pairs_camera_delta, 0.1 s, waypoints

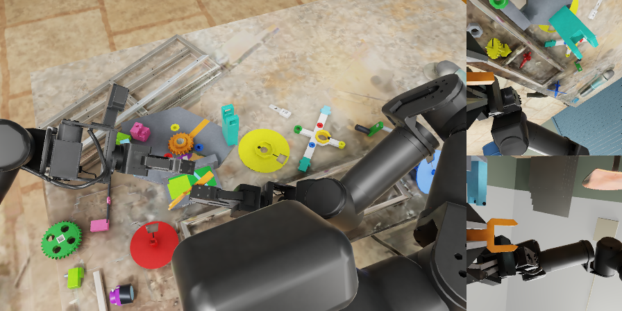R -70 77 687, -97 -20 -16, 23 -34 -91, 13. L -98 23 676, 87 15 47, 47 0 -88, 41. Camera 877, 0 -52 -86

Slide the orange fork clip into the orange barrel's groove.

R: position x=+3 y=-6 z=+4 rotation rx=+6.9 ry=-4.4 rz=+2.2 grip=-13 | L: position x=-1 y=+0 z=+0 rotation rx=-0.3 ry=+0.6 rz=-0.2 grip=-1
